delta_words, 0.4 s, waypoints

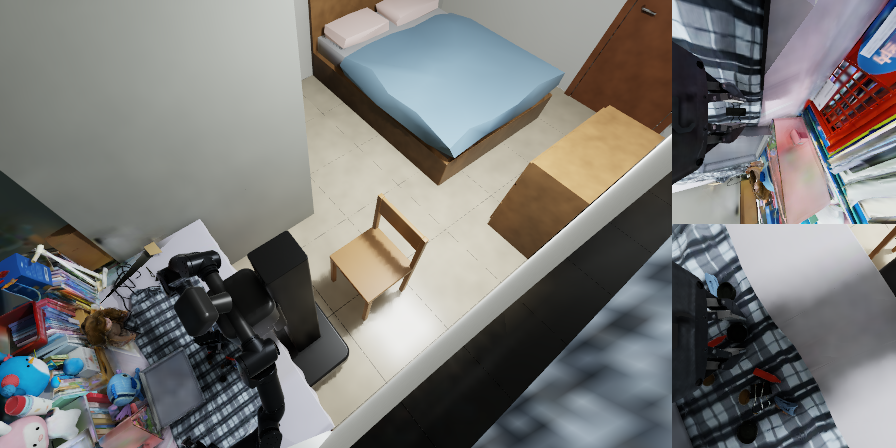R -595 1833 360, 1 100 1, 13 1 -99, 45. L -658 1807 -64, -79 54 28, -34 -78 52, 34. Camera 1846, 0 86 51, 100 0 0

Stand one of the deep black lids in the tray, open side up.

R right 1 up 1 tipaway 0 close 24 L right 0 tipaway 0 open 15
